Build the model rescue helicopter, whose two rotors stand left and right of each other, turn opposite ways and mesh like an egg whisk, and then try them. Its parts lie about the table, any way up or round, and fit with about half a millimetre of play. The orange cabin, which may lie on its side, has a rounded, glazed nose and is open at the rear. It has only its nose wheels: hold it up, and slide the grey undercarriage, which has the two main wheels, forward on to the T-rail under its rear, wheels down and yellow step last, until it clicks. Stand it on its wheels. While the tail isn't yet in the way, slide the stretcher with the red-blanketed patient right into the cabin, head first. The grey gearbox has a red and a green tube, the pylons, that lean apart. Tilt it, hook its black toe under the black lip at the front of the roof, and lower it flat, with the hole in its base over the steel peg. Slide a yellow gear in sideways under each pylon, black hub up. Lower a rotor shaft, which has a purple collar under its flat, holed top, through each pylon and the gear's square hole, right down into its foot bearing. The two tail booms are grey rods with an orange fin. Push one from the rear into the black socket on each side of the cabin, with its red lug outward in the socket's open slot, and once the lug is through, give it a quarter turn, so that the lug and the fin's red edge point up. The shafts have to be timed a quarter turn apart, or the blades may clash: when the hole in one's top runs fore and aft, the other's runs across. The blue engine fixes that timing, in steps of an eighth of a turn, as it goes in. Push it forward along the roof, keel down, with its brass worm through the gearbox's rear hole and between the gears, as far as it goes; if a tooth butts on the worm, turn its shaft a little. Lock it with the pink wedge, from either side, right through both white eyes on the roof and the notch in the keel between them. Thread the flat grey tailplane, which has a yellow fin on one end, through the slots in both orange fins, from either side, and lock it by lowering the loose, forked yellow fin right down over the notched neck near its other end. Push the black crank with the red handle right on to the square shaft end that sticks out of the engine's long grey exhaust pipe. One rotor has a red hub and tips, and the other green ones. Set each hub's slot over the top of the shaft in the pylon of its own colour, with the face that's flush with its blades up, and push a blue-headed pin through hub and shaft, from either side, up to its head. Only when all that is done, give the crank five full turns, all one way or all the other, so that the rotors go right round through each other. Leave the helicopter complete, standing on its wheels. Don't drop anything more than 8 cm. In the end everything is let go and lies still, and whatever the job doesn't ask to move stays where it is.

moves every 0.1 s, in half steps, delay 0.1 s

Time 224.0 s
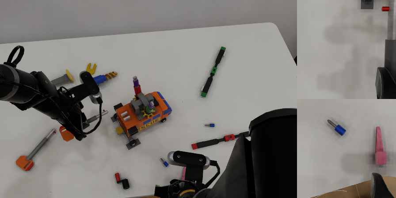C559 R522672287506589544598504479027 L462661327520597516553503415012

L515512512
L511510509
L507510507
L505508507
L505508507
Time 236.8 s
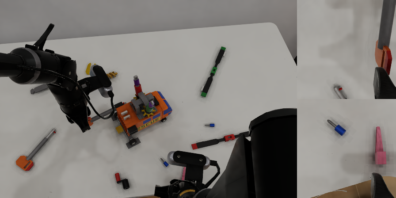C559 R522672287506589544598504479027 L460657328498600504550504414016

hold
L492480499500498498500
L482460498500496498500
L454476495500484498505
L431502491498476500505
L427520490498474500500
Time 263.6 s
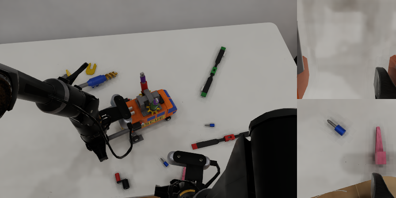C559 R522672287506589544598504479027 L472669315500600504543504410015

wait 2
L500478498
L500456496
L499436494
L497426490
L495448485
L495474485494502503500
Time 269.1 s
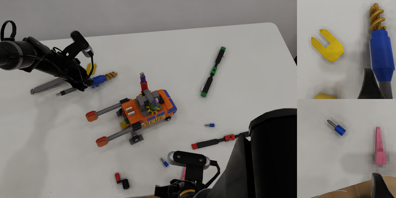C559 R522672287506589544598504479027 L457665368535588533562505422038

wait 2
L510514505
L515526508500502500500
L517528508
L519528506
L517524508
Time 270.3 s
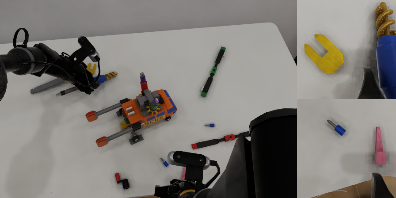C559 R522672287506589544598504479027 L460673370535588533561505421038

L514514505
L512510503
L508504501
L506500499
L504500500
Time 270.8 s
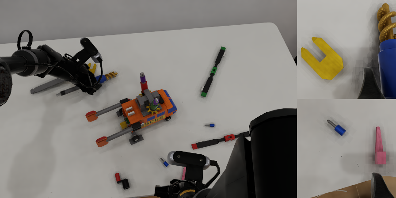C559 R522672287506589544598504479027 L461674371535587533562505421038

L504500500
L504498500
L504500498
hold
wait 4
L500500500500502500477
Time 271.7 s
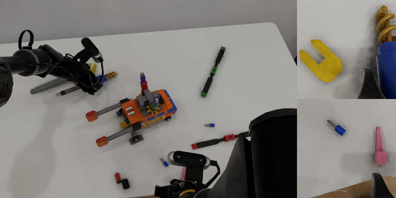C559 R522672287506589544598504479027 L461674371535588533561505421032

L500500500500502500477
L500500500500502500489
L500500500500500500490
L500500500500500500490
L500500500500500500490
L500482500
L500466498
L498450498
L500436500
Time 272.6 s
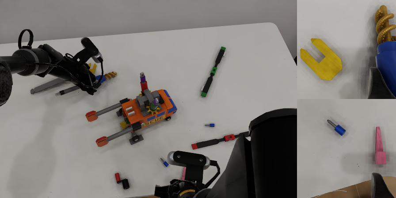C559 R522672287506589544598504479027 L461673370534588533561506421026

L502446502
L502464500
L504480496
L505488494
L504488496
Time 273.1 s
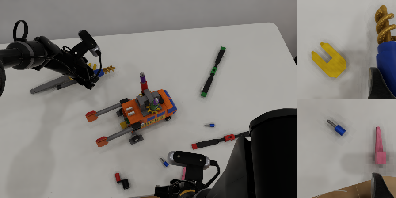C559 R522672287506589544598504479027 L461668371534588534561506421026

L504486498
L502486498
L502490500
L502496500
hold
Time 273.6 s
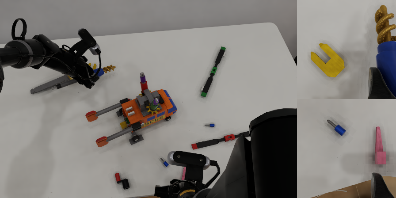C559 R522672287506589544598504479027 L461666371535588533561506421026

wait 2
R482488514503502510500 L492476497500498502490
R467478529504504521500 L483450494502496504490
R454464539507508531500 L459440492503492512490
R447456545506508535500 L437442489506488521490
R452460539507506533500 L429456491506484523490
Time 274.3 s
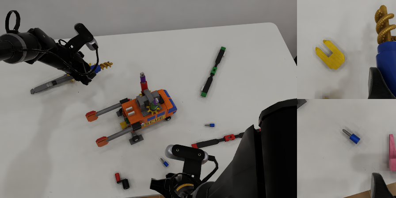C559 R514667292494588547595519476027 L457656368529590534563509423026

R452456539507506533500 L419468490509482527490
R451450541504506535500 L408472492513480530490
R458454538505506533500 L416476497513482528490
R454446539504506535500 L416472497519484526490
R452440539504506539500 L414468497525484529490
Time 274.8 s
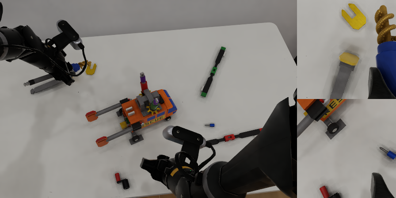C559 R506658300477584550587540472027 L441651364508591541568525431026

R460448534503504532500 L430472499524488523490
R462444534503504532500 L448466499530496517490
R460436534502502536500 L460460494535502514490
R467444529503502530500 L470464497533504511490
R478464518502502520500 L484470498529504507490
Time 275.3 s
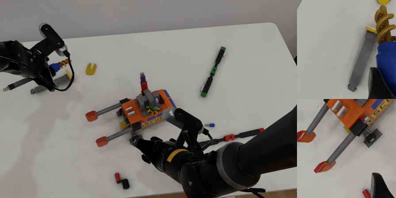C559 R498648306461577551575558469027 L433646360498584555564543437026

R491482509503500508500 L502478500524506499490
R495488506 L510486499517508492490
R495490506 L534484485520518484490
R495490508 L555488470517526476490
R497488508 L571490459513528471490
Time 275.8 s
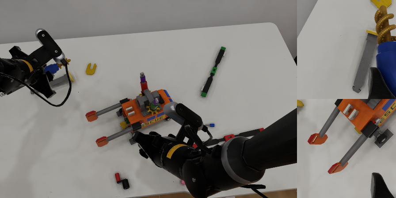C559 R497647306460576551574559469027 L438644354508578562561546435026

R495490506 L564494466509524473490
R498494504 L564496464503522472490
L569500459501522472490
L565500456499520474490
L565504451495522473490
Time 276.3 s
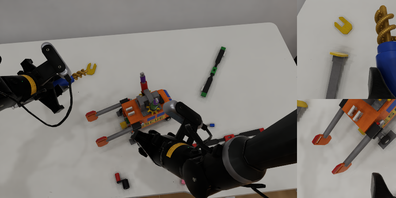C559 R497646307459575552574560470027 L449645345528576559558535426026

L570506447491522471490
L567506451491520471490
L570508447489520471490
L572514441485520470490
L568518443485520474490
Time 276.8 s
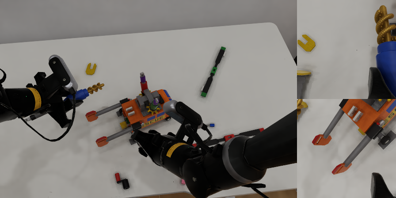C559 R497646307459575552574560470027 L460645336545574550554522419026

L566526449482518476490
L561530456484516478490
L556530464486514480490
L549526471488512483490
L539518478492508485490
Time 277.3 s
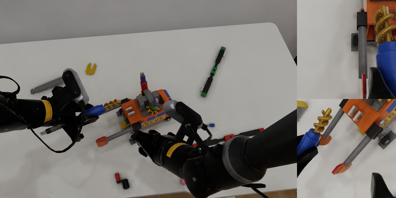C559 R497646307459575552574560470027 L469651328556574537548508412026

L535512492495506487490
L532508501497504490490
L530508505497502490490
L528508505497502492490
L528508505499502492490
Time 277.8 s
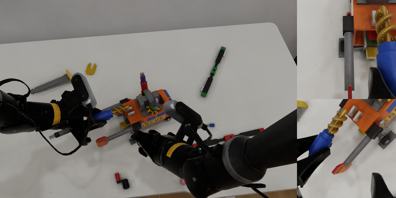C559 R497646307459575552574560470027 L473653327559573534546504411026

L528508505499502492490
L521508506499500492490
L516506504499500494490
L512502503499498494490
L510502503499500494490
